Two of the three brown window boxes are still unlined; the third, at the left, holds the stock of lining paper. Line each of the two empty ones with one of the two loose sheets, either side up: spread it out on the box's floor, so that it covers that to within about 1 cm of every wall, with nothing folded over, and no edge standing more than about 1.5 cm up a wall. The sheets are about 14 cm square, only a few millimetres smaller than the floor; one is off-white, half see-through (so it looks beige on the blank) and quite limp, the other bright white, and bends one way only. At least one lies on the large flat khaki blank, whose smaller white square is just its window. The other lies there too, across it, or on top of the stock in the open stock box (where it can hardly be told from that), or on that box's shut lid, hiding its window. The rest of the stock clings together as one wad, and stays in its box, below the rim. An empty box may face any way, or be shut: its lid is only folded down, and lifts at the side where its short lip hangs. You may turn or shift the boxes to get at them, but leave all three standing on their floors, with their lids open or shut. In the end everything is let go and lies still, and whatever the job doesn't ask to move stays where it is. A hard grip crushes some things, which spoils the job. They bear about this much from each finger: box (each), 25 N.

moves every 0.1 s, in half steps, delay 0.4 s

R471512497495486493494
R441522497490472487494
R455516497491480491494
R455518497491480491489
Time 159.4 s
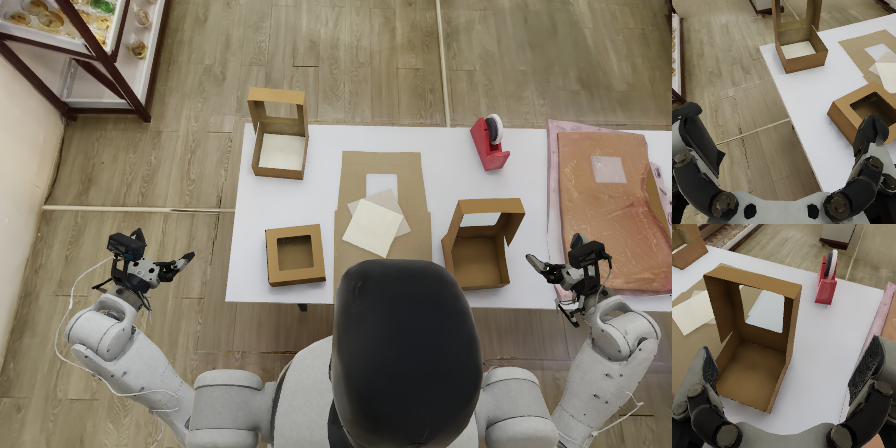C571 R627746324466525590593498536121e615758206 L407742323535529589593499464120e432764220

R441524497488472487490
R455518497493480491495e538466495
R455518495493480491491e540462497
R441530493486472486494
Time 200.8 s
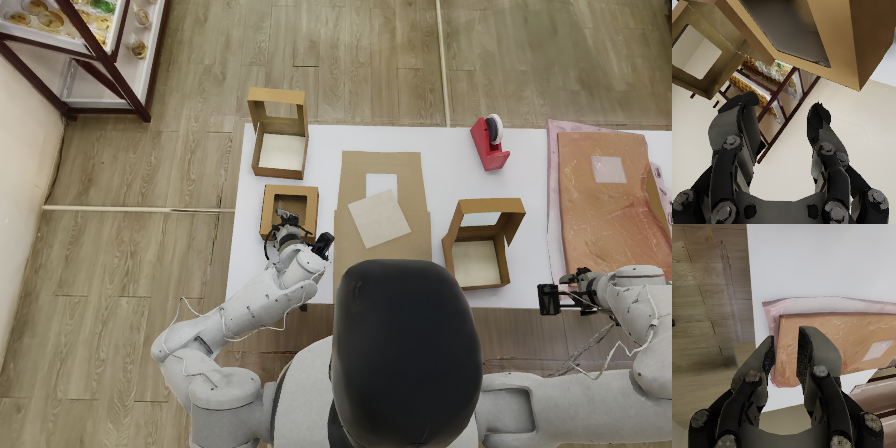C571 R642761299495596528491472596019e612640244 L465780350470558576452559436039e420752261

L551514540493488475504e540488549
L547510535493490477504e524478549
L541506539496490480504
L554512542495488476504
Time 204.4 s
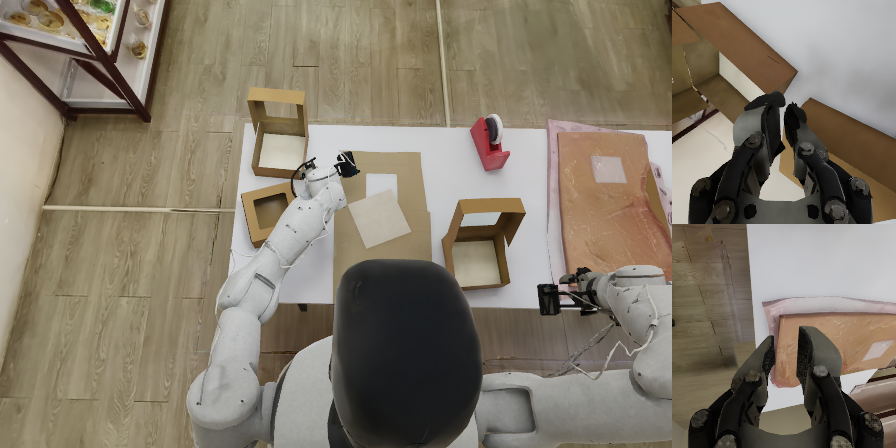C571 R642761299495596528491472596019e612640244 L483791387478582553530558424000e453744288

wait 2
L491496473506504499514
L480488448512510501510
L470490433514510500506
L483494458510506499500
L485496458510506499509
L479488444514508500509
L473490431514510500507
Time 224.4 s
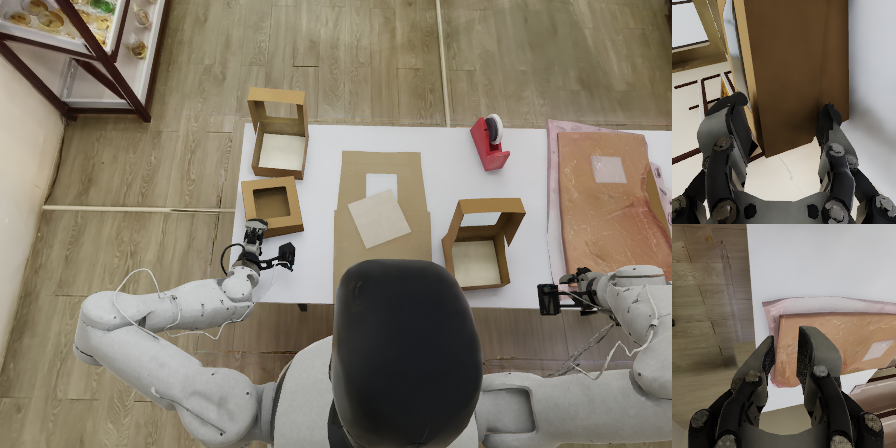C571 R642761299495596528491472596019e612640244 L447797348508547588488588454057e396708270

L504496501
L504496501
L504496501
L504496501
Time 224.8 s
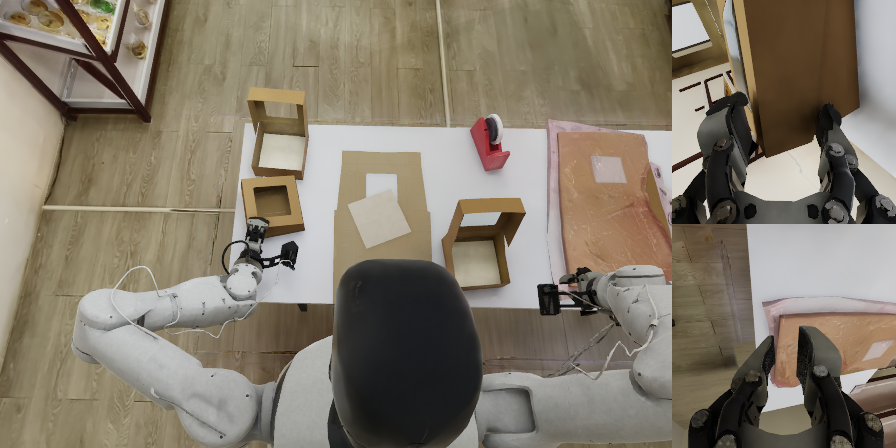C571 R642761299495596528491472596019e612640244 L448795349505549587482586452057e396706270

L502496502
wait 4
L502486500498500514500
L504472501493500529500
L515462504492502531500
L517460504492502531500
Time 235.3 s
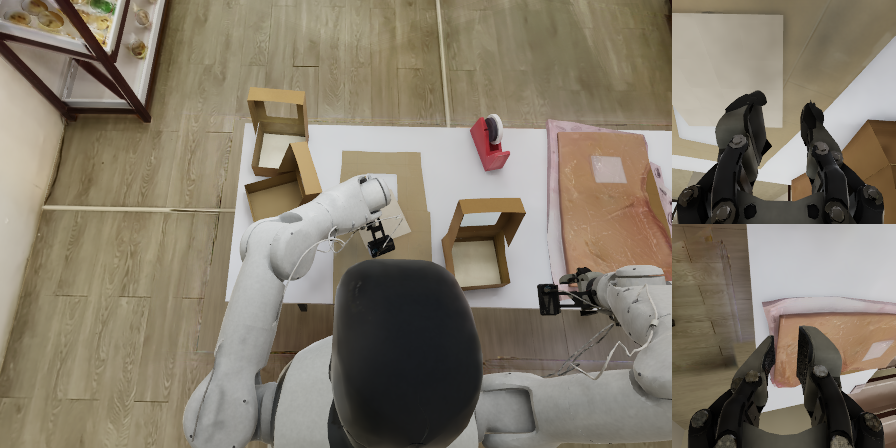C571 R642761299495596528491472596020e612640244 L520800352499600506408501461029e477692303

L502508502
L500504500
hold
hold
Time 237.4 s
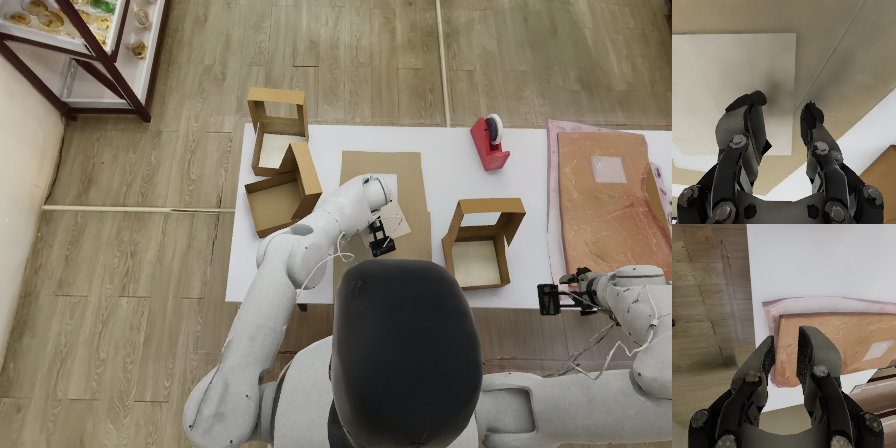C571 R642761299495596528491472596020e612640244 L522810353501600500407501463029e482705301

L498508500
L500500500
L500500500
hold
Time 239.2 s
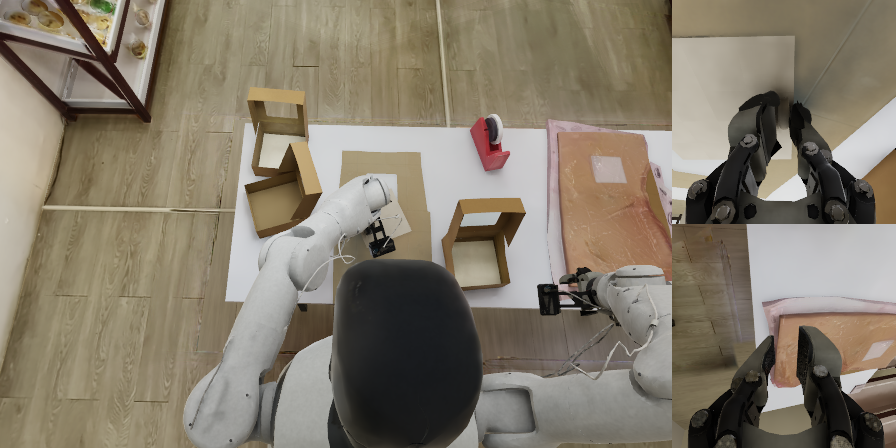C571 R642761299495596528491472596020e612640244 L522812353501600500407501463008e482705301

L528400515
L536394518
L540390517
L543388523
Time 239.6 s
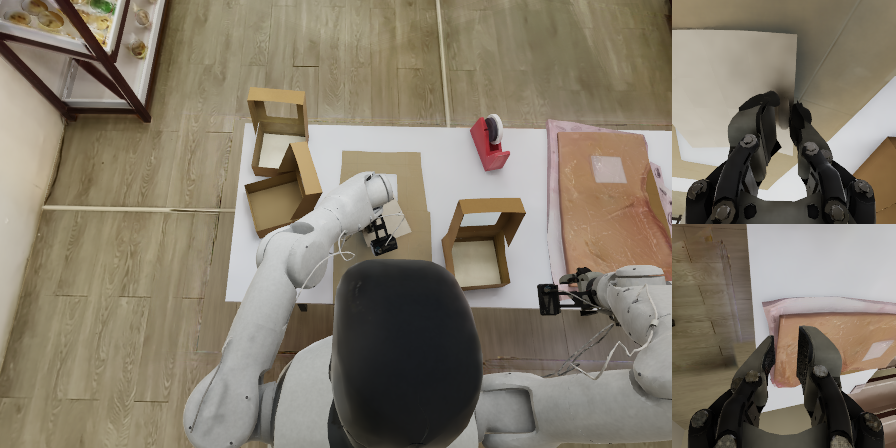C571 R642761299495596528491472596020e612640244 L523804353501600499407500463008e482701301

L543390525
L526412515504504501500
L509430505504508500500
L484444488502512500500
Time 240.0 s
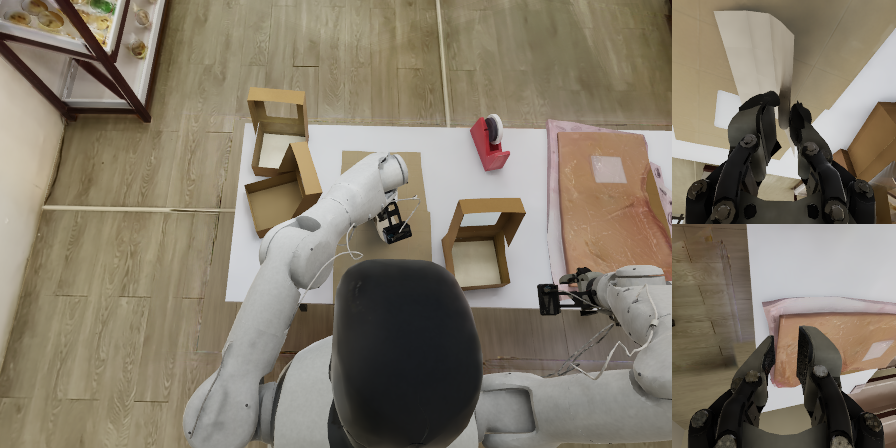C571 R642761299495596528491472596020e612640244 L530784355501600498407500463008e486691299

L473450475502516500500
L461446460500522500500
L454440451500526498500
L447434446500528498500
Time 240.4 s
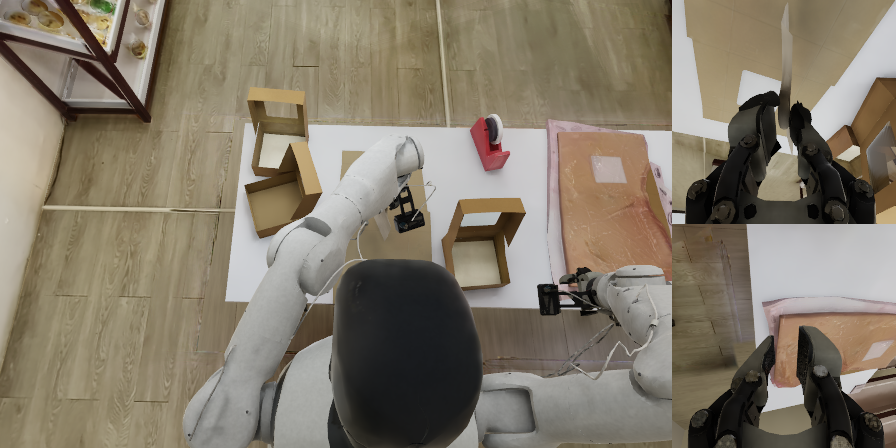C571 R642761299495596528491472596020e612640244 L534768357501600500406501467008e489683296

L444432440500530500500
L444432440500532500500
L442432441500532500500
L441436443500532498500
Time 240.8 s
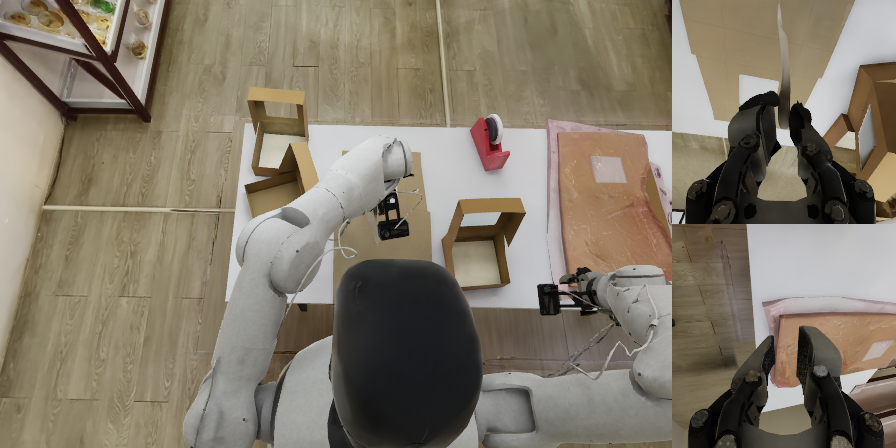C571 R642761299495596528491472596020e612640244 L526757349502600500402502483008e479664293

L439440447500532498500
L439452459502528498500
L438462469502526498500
L451474478500518500500
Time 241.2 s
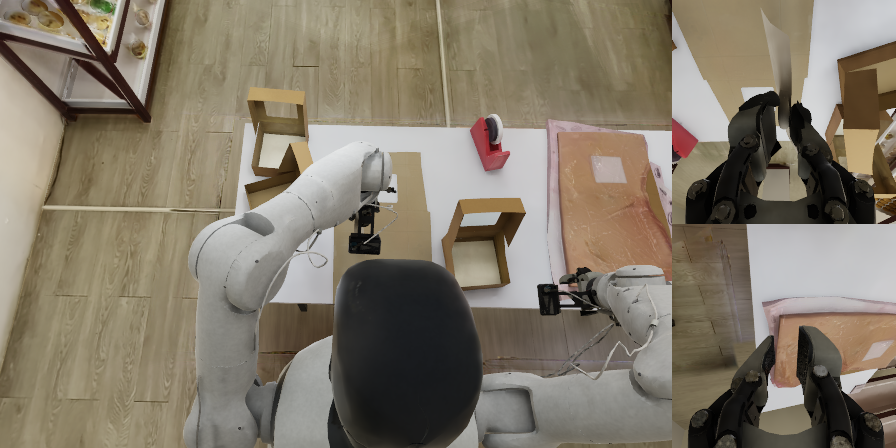C571 R642761299495596528491472596020e612640244 L514745337502600499400502506008e467648284

L448480486500518500500
L436484490500522500500
L441488493500518500500
L441494499500518498500
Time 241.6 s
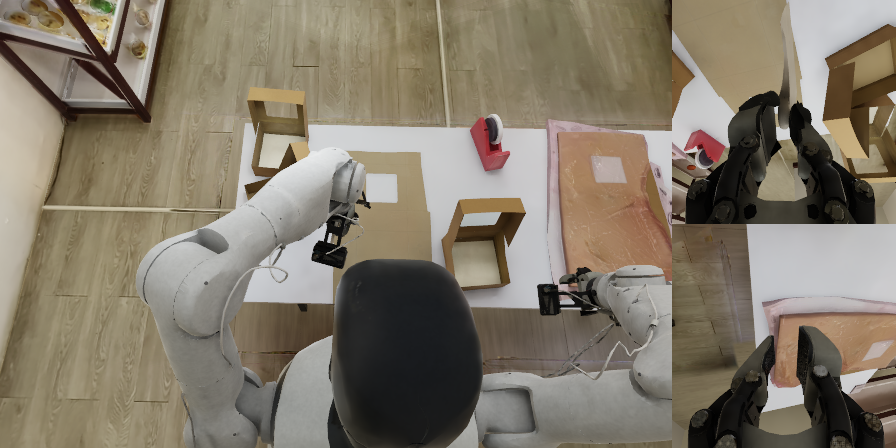C571 R642761299495596528491472596020e612640244 L502736330503600499404503526008e455639275

L434496502500520498500
L432498502498518498500
L434498502498518498500
L430498505500518500500
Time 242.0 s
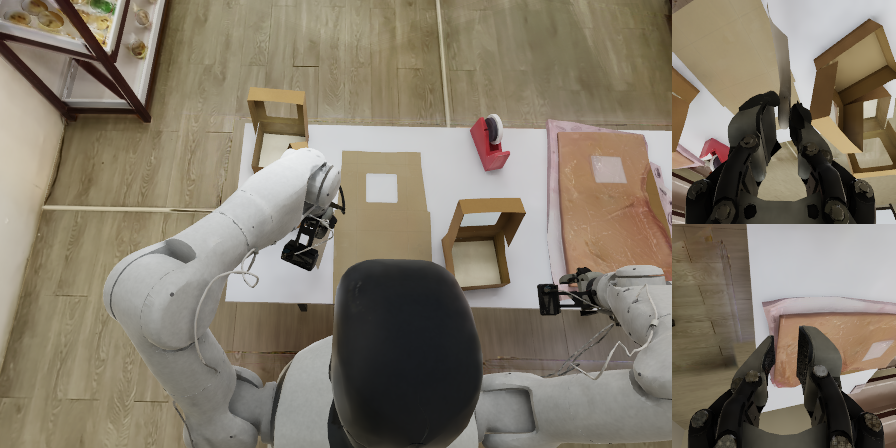C571 R642761299495596528491472596020e612640244 L490733329502600499409503541008e447637271

L434498504500516500500
L434500504500514498500
L430500507500514498500
L436500506500512498500
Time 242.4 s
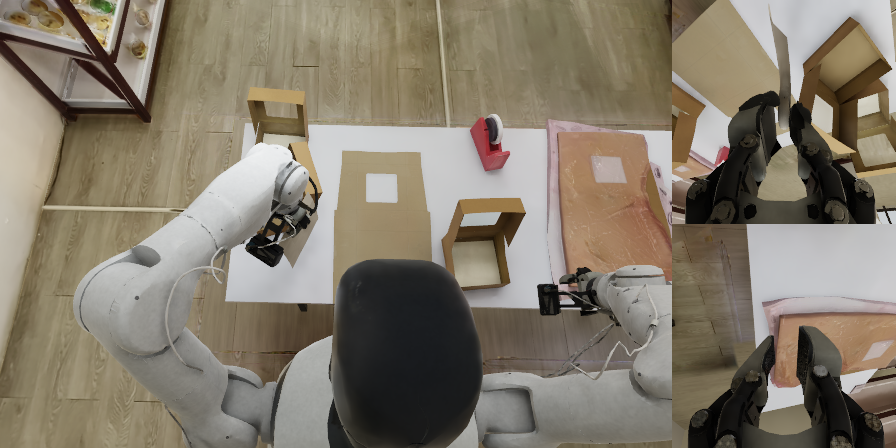C571 R642761299495596528491472596020e612640244 L476733330503600498416503554008e438638269

L440504518500508498500
L439508526500508500500
L460508519
L475516529
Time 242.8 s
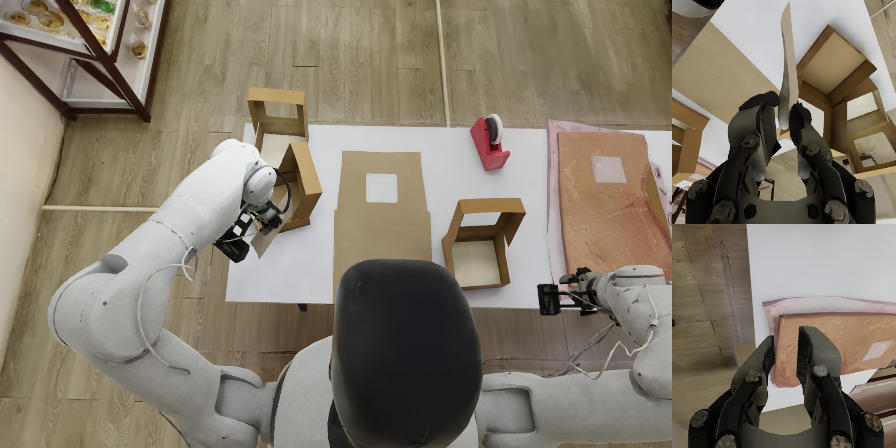C571 R642761299495596528491472596020e612640244 L462733331503600497423504564008e430639267

L474526548
L483536559
L499538561
L506530550
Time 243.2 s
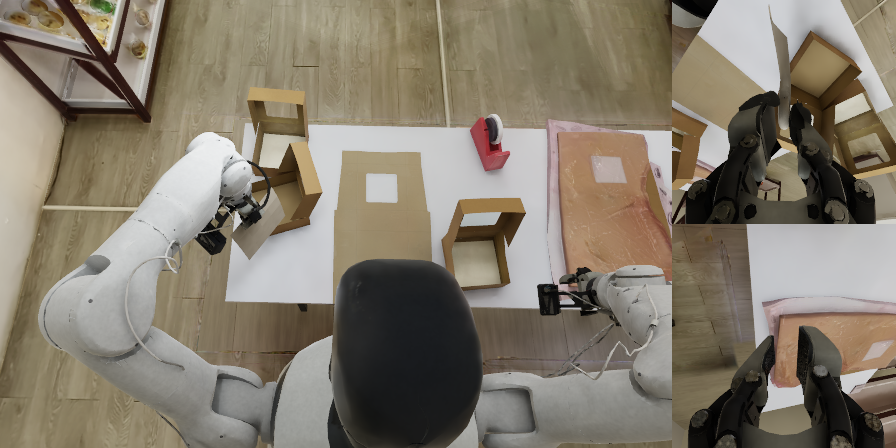C571 R642761299495596528491472596020e612640244 L452735335502600497426504567008e426642268

L510530551
L515532557
L515534555
L510522533
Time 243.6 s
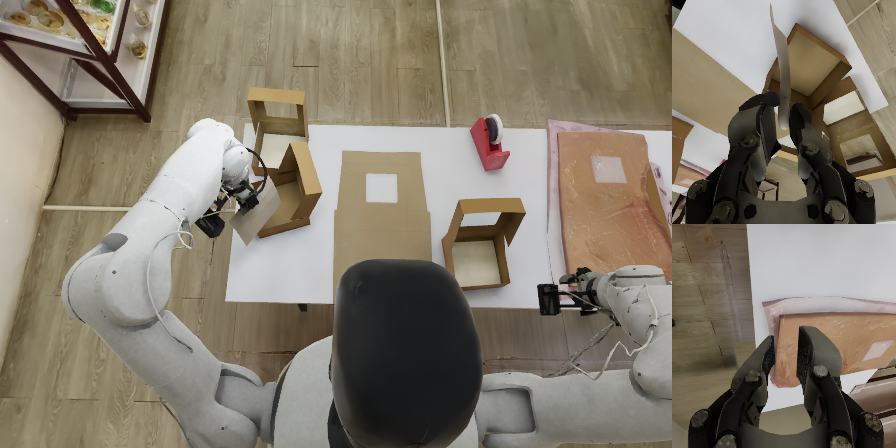C571 R642761299495596528491472596020e612640244 L450741346502600497426504567008e429648277

L507516527
L510514529
L509516527
L507514521
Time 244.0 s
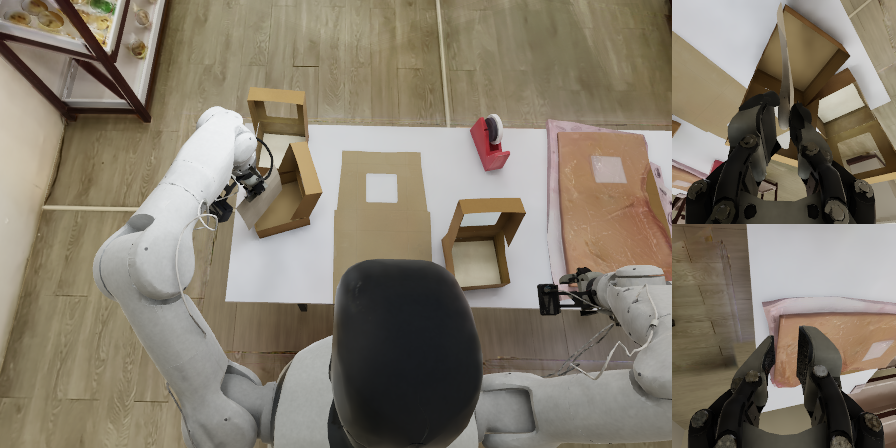C571 R642761299495596528491472596020e612640244 L452747356502600497426504567008e434654286

L506510517
L506508513
L506506513
L505506511
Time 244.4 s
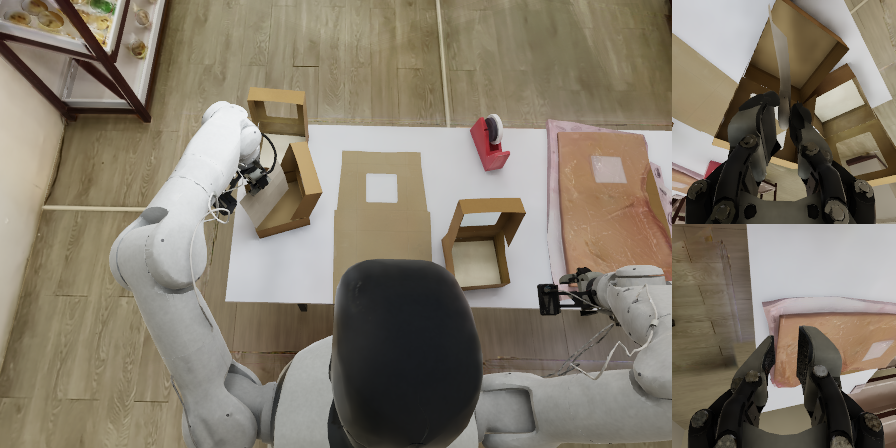C571 R642761299495596528491472596020e612640244 L453750361502600497426504567008e437659291

L505506511
L505506511
L505504507
L504502503
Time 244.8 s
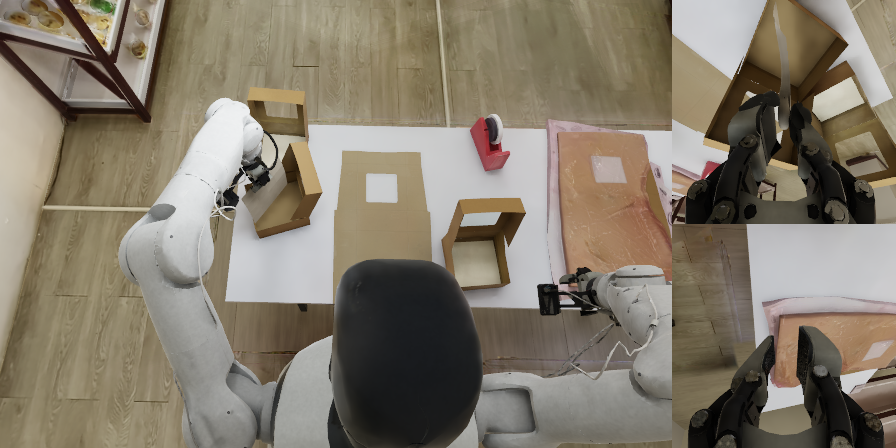C571 R642761299495596528491472596020e612640244 L454752364502600497426504567008e438661293

hold
hold
hold
hold
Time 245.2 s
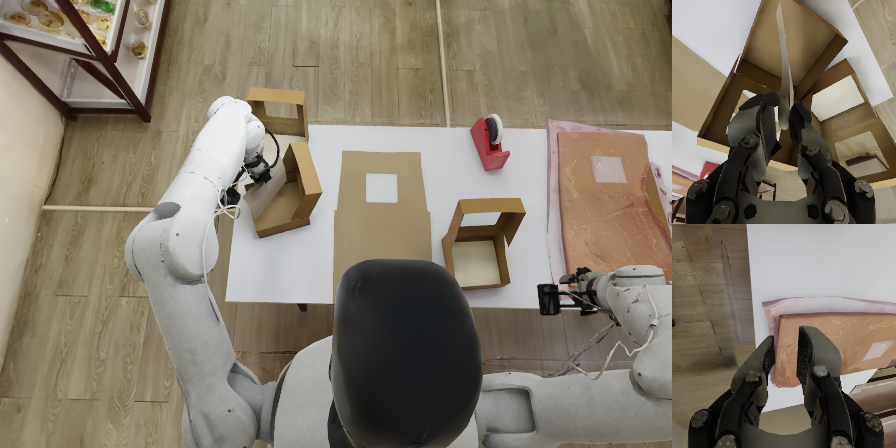C571 R642761299495596528491472596020e612640244 L454753366502600497426504567008e439663294

hold
hold
hold
hold
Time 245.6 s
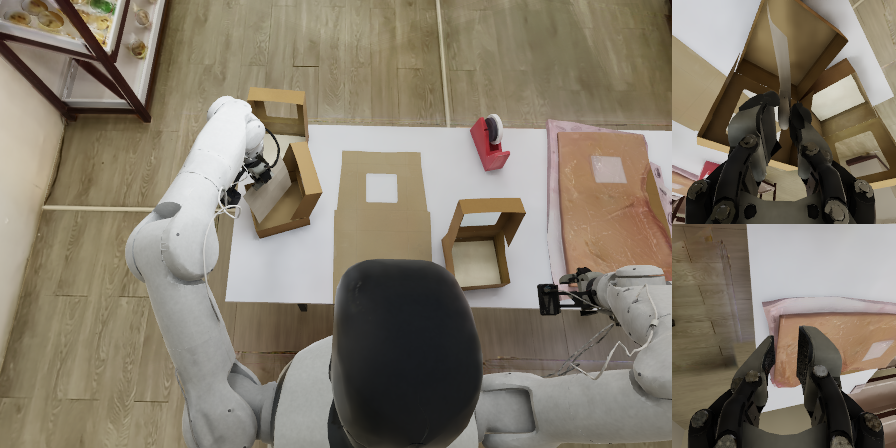C571 R642761299495596528491472596020e612640244 L454753366502600497426504567008e439663294

hold
hold
hold
hold
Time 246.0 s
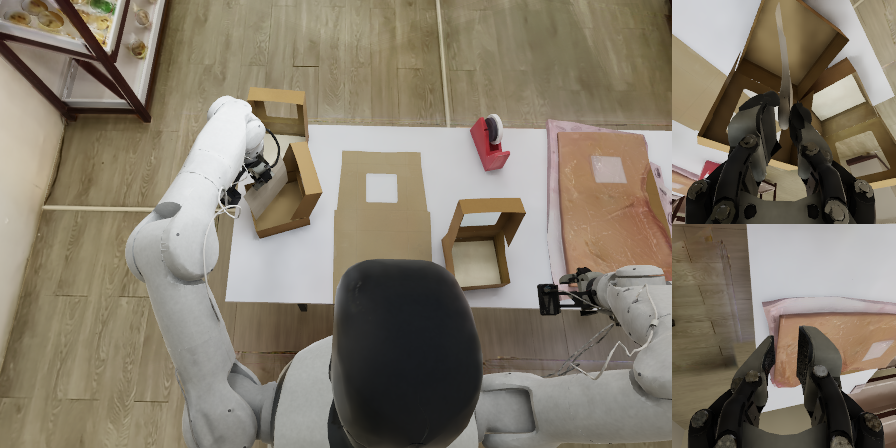C571 R642761299495596528491472596020e612640244 L454753366502600497426504567008e440663294

hold
hold
hold
hold
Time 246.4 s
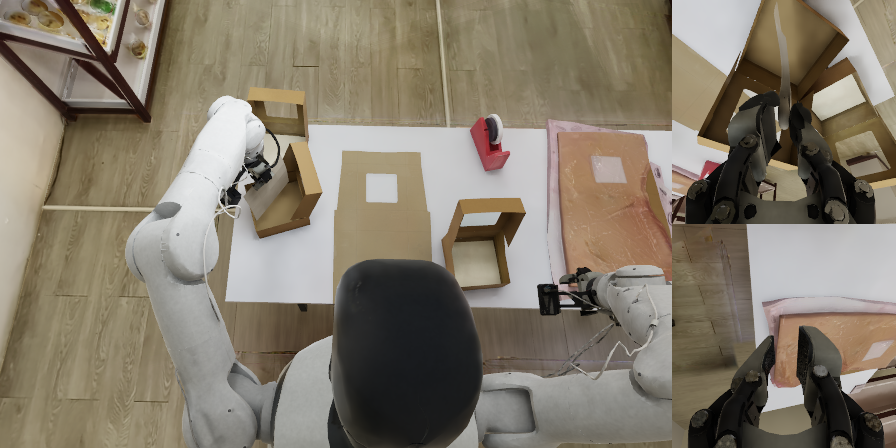C571 R642761299495596528491472596020e612640244 L454753366503600497426504567008e440663294

hold
hold
hold
hold
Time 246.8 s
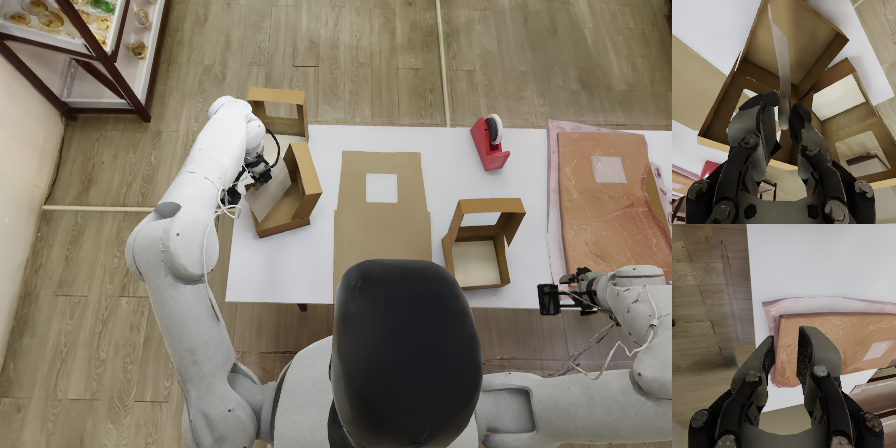C571 R642761299495596528491472596020e612640244 L454753366503600497426504567008e440663294

hold
hold
hold
hold
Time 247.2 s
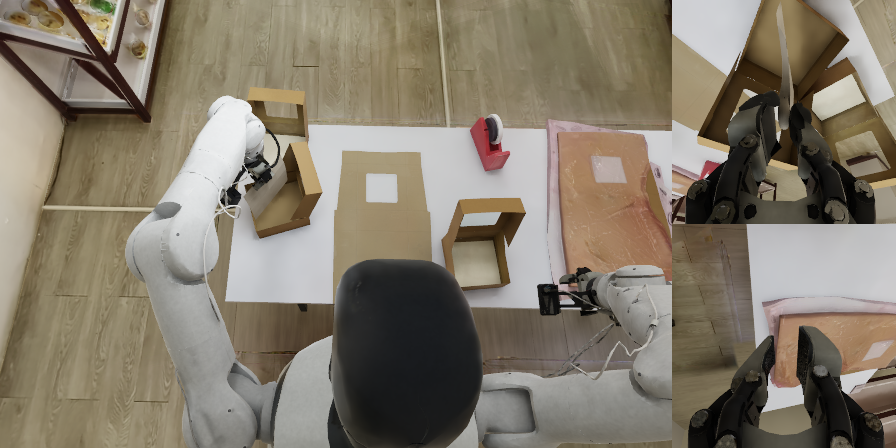C571 R642761299495596528491472596020e612640244 L454753366503600497426504567008e440663294

hold
hold
hold
hold
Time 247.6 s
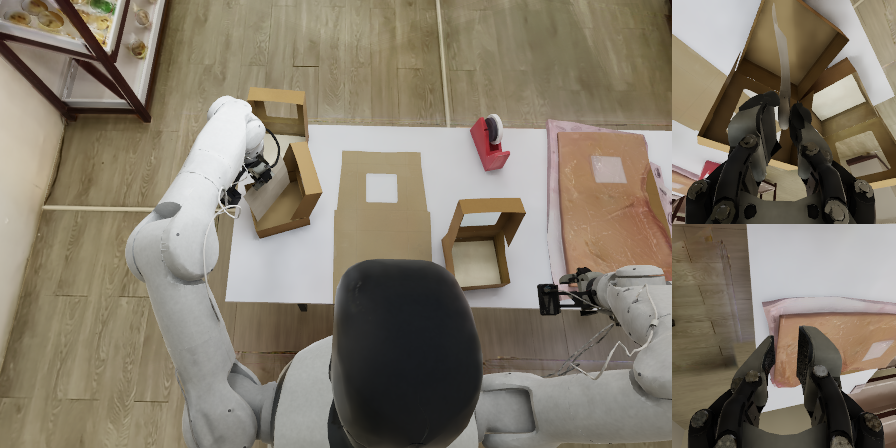C571 R642761299495596528491472596020e612640244 L454753366503600497426504567008e440663294

hold
hold
hold
hold
